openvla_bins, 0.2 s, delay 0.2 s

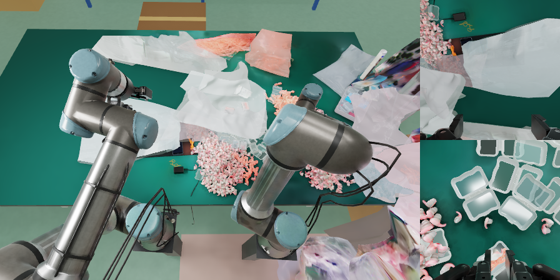R 401 -39 1215, -1 49 87, -72 -61 34, 22. L -264 -149 836, 1 5 100, -100 -5 1, 87. Camera 1078, 2 -49 -87

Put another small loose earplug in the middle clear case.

130 127 128 128 129 129 65 128 128 128 128 128 128 254
